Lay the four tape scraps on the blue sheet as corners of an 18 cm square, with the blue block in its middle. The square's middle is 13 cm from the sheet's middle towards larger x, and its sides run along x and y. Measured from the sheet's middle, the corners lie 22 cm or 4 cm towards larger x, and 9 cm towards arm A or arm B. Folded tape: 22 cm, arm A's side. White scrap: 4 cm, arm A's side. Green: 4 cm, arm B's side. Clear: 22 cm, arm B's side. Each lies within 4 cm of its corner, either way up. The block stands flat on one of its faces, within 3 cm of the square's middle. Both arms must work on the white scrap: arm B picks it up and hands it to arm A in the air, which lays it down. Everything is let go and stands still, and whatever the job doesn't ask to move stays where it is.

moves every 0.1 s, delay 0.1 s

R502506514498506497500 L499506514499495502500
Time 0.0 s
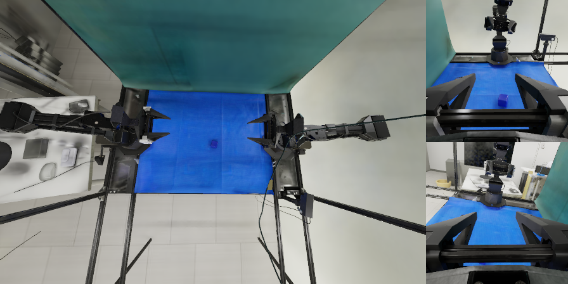C578 R545620289400498501501482598057 L462622292600501500500499400056

R504512528495511494500 L497512528498489505500
R511521547489519489493 L491520548495481509500
R517525558485525486493 L486525559493476512500
R525527561481528485490 L478528565490472515500
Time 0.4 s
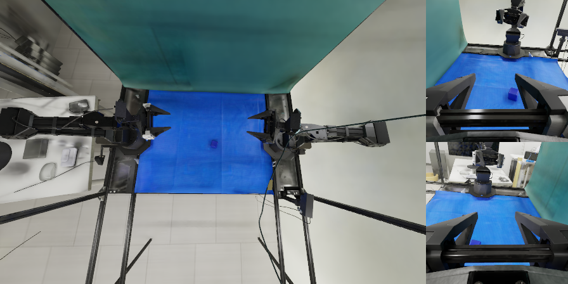C578 R548625299401508515514488598052 L460627302599509514514496401056

R529525559478530485493 L471530565487471516500
R532519553477530487490 L465529563484469517493
R533516549477530488493 L462526561482468516493
R534515545477530489491 L459523556481468515494
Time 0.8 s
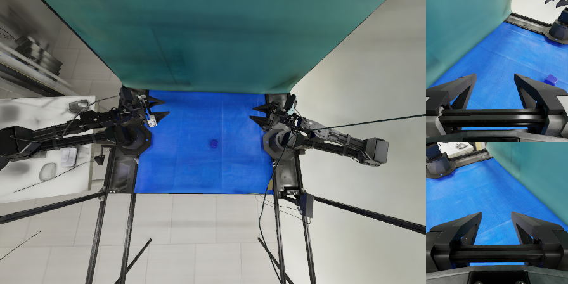C578 R559637319416535542548508587040 L450639325584534543549486414052

R535515542476531490494 L456524553480468514500
R537515538476531491491 L453524548479468512500
R537514535476531493494 L451524545479468511500
R538514533476532494492 L449524541478467509500
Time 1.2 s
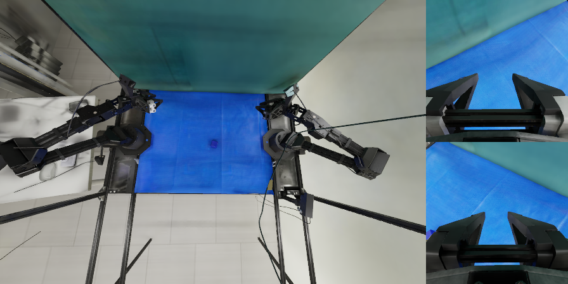C578 R572645333441559555578523558030 L434650342555560558581480444048

R538514531476532495495 L448523539478467507500
R539514528477533496493 L444525536478466506500
R540514527478534497500 L442525534479466504500
R541514525479534498495 L439527531480466503500
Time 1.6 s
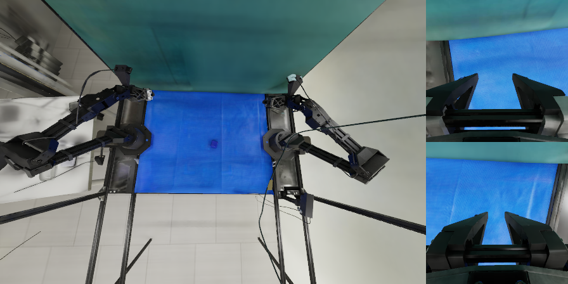C578 R587652342468579552595529514021 L415661355525581553597478487048

R543513524480534498500 L437528529481466501500
R544514522480534499500 L438530525484468500500
R545515521480534500500 L439531522486470499500
R547516519481535500500 L448530517493476499500
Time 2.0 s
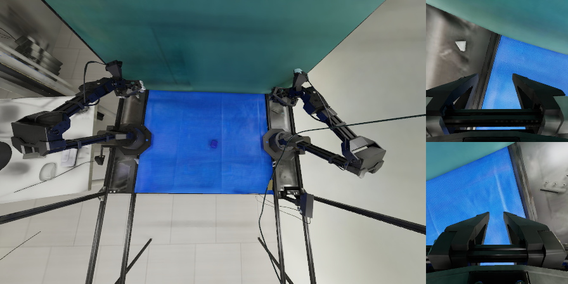C578 R602659348489592537591524467018 L394673363505593537593483531048

R549517518482536501500 L455529514498481499500
R551518517483536501500 L469527510501488500500
R554520515483536501500 L479527505501492500500
R557524513485536502500 L489517501501496500500
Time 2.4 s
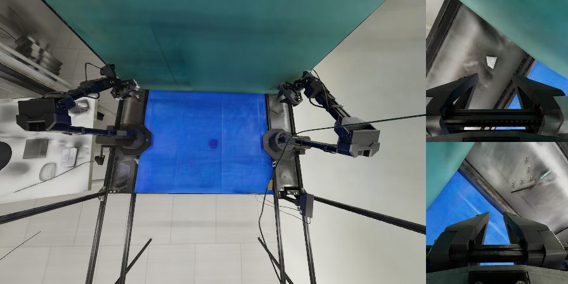C578 R619668353499599515567512427018 L380684368498594533585484551048

R559526511487535502500 L493506500
R553527508492527501500 L496500500
R547527506497520500500 L497498499
R533526506500513499500 L497498500
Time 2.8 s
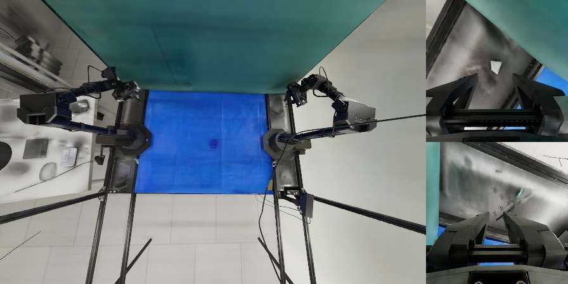C578 R637679355499600499535499406018 L379688368498594533583483552048

R522523505502509499500 L497499499
R512513504502505499500 L497498500
R506505500 L497498500
R503499499 L497498500
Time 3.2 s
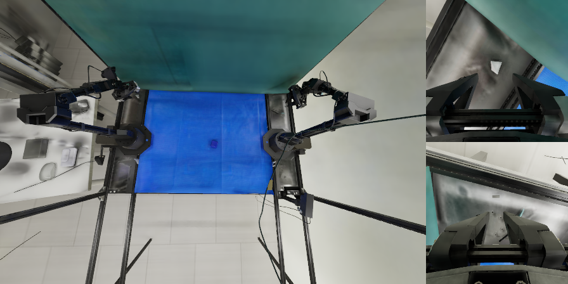C578 R644687357500600500526500404018 L379688368498594533583483552048

R502498498 L497498500
R502498498 L497498500
R502498498 L498498499
R502498498 L498498500
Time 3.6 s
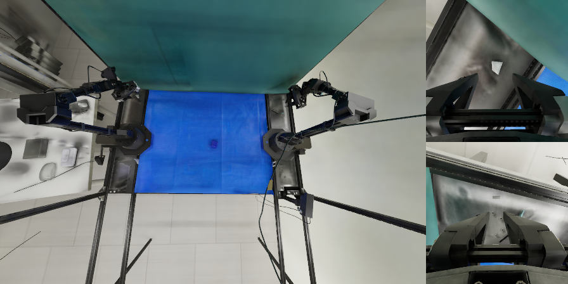C578 R644687357500600500526500404018 L379688368498594533583483553048

R502498499 L498497500
R502498498 L499497500
R503498498 L499498500
R502498498 L499498500
R502498498 L499497500
R502498498 L499498500
R502498498 L499497501
R502498499 L499498500
R503498499 L499497500
R502498498 L499498500
R502498498 L499497501
R502498498 L499498500
R502498498 L499497501
R502498499 L499497501
R502498499 L499497501
R502498498 L499497501
R502498498 L499498500
R502497498 L499497501
R503500499500501500507 L500500502
R504502499501501499507 L501503503501501501500
R505504500501502499505 L502506502
R506505499 L503507502
R506505499 L504507501500502500500
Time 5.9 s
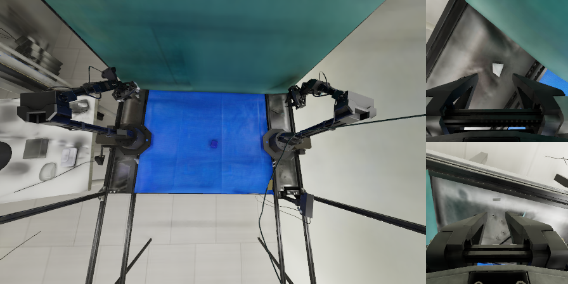C578 R644689357500600500526500403024 L378689368497594534584484552048

R506504499 L505506502
R505505499 L504506502
R505506499 L504507502
R504506499 L503506503
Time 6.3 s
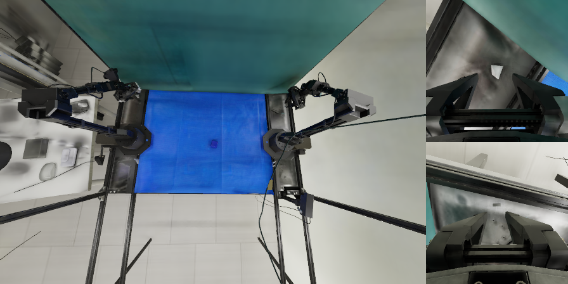C578 R645691357500600500525500403025 L379691369497594534584484552048

R504506499 L502506502
R504506499 L502506502
R504503498 L503504502
R503502497 L502504502
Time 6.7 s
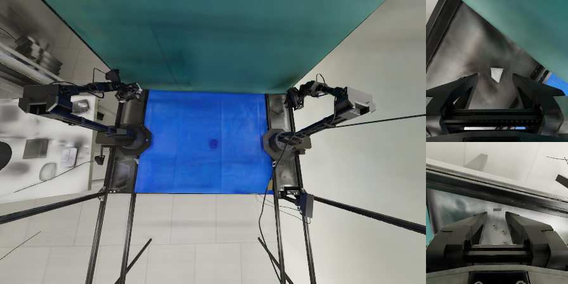C578 R646694358500600500524500403025 L379694370497594534584484552048

R503502497 L502505503
R503503498 L503506503
R502502498 L503502503
R503502498 L502500502
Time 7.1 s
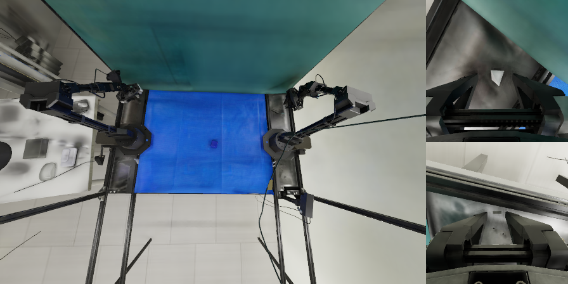C578 R646695358500600500524500403025 L379696370497594533584484552048

R503502498 L503499502
R503502498 L502499502
R502502498 L503499501
R500500500 L500500500500500500500
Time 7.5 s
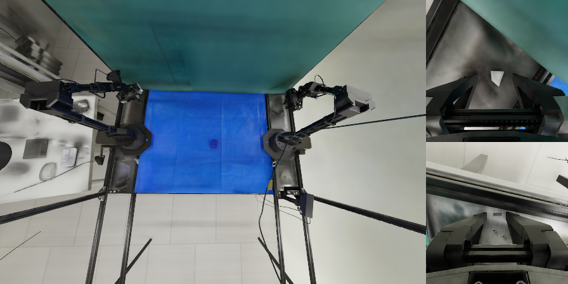C578 R646697358500600500524500403025 L379696370497594534584484552048

hold
R501499500
R500498500
R500497500
R500496499
R500495500
R500495500
R501496500
R501496501
R501496501501500500494 L500500500500500500494
R501496501501500500494 L501500500500500500494
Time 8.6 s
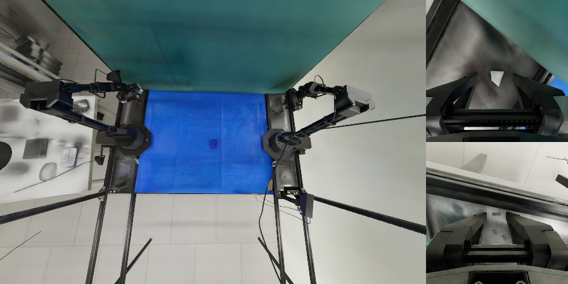C578 R646697357500600499524499403024 L379696370497594534584484552047

R501496501501500499488 L500500500500500500488
R501496501501500499489 L500499501500500500488
R501496501501500499491 L500500500500500500488
R501496501501500500493 L500500500500500500488
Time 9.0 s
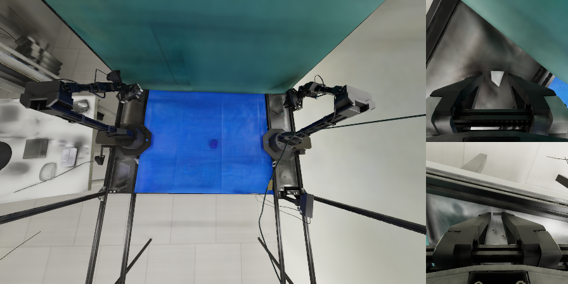C578 R646697357500600499525499403012 L379696370497594533584484552032

R501496500501500500495 L500500500500500500488
R501496501501500499495 L500499501501500500488
R501496501501500499504 L500498501501500500489
R501496501 L500499500500500500491
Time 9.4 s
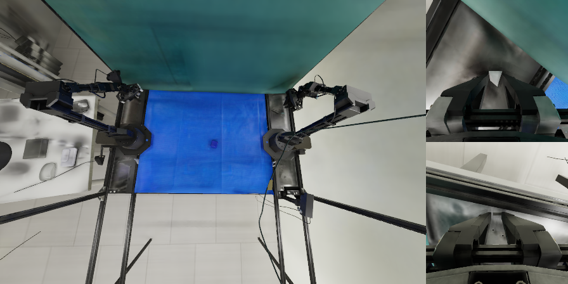C578 R646697357500600499525499403012 L379696370497594534584484552015

R501496501 L500499500500500500492
R500496501 L500499500500500500495
R501496502 L500499500500500500495
R501490501 L500493500500500500504
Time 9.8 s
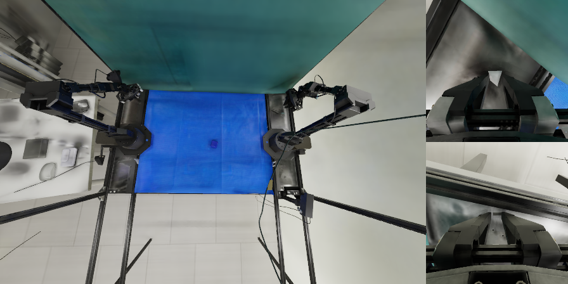C578 R646697357500600499525499403012 L379696370497594534584484552014

R501484501 L500487500
R501471495 L500473496
R502459492 L500463492
R503467495 L500471494
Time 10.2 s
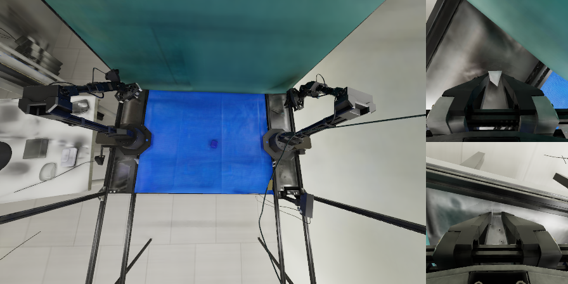C578 R645692356499600498525498403012 L379692368498595532584484552014

R503481498 L499485498
R504490501 L498494501
R504492501 L499496502
R504492502 L499496502
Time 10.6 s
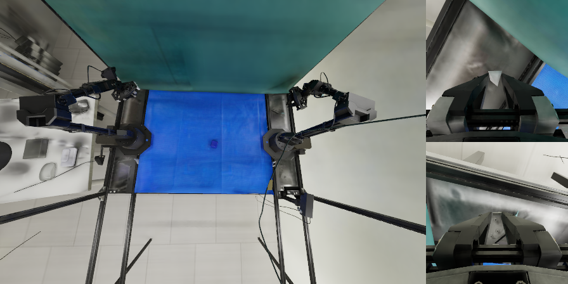C578 R645687354499600498525498403012 L379687367498595532584484552014

R504493502 L499496502
R504492502 L498496503
R504492502 L498496503
R504493502 L498496502
R504493502 L498497502
R504493502 L498496503
R504493502 L498496503
R504493502 L498497502
R504493502 L498496503
R504493502 L498496502
R504493502 L498496502
R503494501 L498497502
R503494501 L498497502
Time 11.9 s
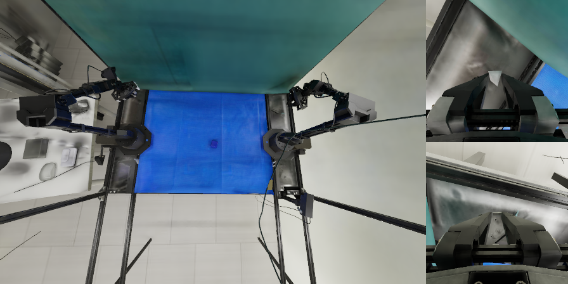C578 R645687354500600499525499403012 L379687367498595532584484552014

R503495501 L498497502
R502496501 L498496502
R503495502 L498496502
R502495502 L498497502
R502495502 L498497502
R503496501 L498497502
R502496501 L498497502
R493485504501497499500 L504487503501503501500
R485474507503494499500 L511476504501505501500
R464469512505486499500 L528471505502513501500
R448470515506480498500 L542471506502518501500
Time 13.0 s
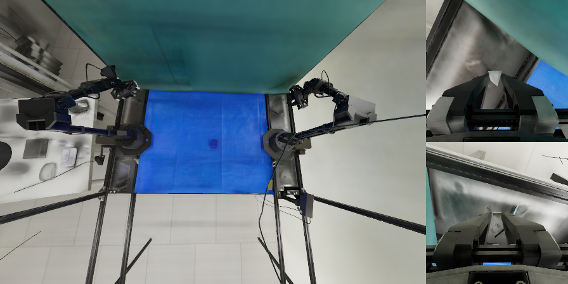C578 R642683355500600499530499404012 L382683367499595532586485548014

R435474516507475499500 L554475505501524501500
R430478514507474499500 L560478504501526502500
R427482511508475500500 L563483501502527502500
R426485509509475501500 L564484500502527502500
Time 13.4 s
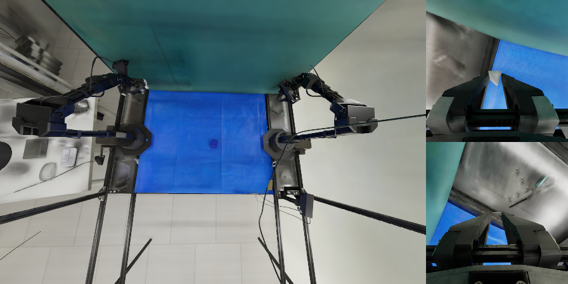C578 R620676359500600506556505417012 L400676367507595531597486522014

R425487508510475502500 L564488498502527502500
R425488507510476502500 L564490498501527502500
R424491504509478503500 L564494495501526502500
R424493502508479504500 L564495494501525501500
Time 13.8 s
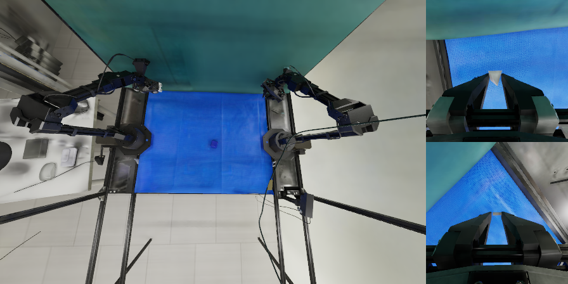C578 R594673361495599514578513439012 L423673365515595529599488488014

R424496500507480504500 L564498493502524501500
R424498498506480504500 L565499492502523501500
R423501496505481503500 L565502490502521501500
R423504494504482503500 L565505490502521500500
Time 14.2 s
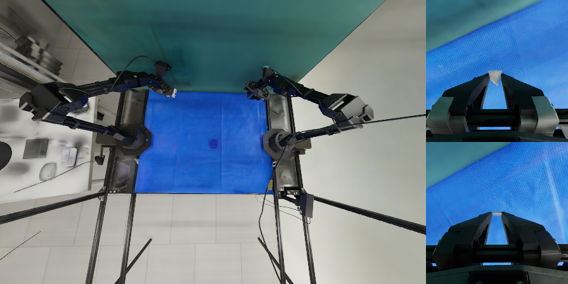C578 R568674360487597519590519462012 L445674361520595524591491460014

R424508492502483502500 L562511488502519500500
R425511491502484502500 L560514488502517500500
R432517490501486502500 L551519490502514500500
R438521490502488502500 L544522492502512499500
